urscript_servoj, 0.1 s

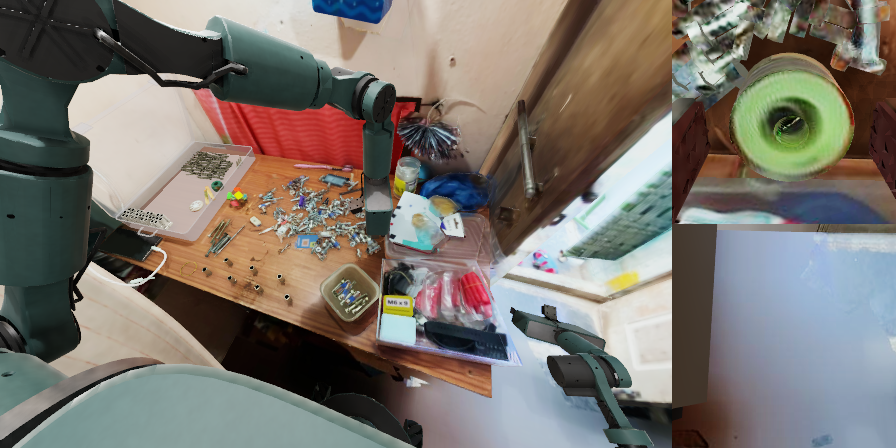R joints 118 -88 72 76 -9 -52 -158, 598 -408 -308, 58 -2 -81, 0 -100 2, 86. L joints -67 109 69 -75 0 -61 46, 568 78 32, 0 -1 -100, 96 29 0, 47. Base. Head 20 55. Camera 257 19 467, 53 27 -80, 32 -94 -10
servoj([2.0608, -1.5412, 1.2611, 1.3183, -0.1500, -0.9044, -2.7603]) # right
rq_move(0) # right
servoj([-1.1619, 1.8979, 1.2036, -1.3086, -0.0025, -1.0569, 0.7953]) # left
rq_move(116) # left
set_base([0.000, 0.000, 0.0000])
set_head([0.3505, 0.9584])

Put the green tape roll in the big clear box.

servoj([-1.1550, 1.8997, 1.2056, -1.3100, -0.0005, -1.0491, 0.7969]) # left
rq_move(245) # left
set_base([0.000, 0.000, 0.0003])
set_head([0.3485, 0.9591])
